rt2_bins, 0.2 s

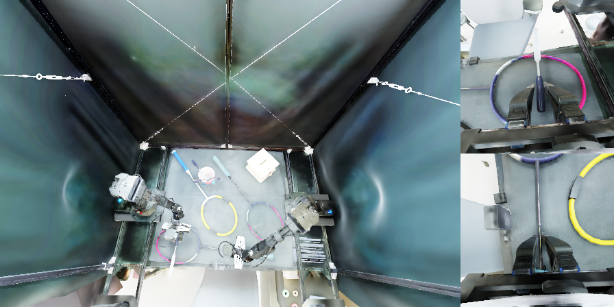R -238 -36 15, 6 54 -84, 99 -11 0, 7. L -197 263 41, -75 5 -66, 8 100 -1, 17. Camera -234 -14 1242, 45 -1 -89, 2 -100 2

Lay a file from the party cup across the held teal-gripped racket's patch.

0 128 128 128 128 128 128 255 130 128 124 128 124 128 255
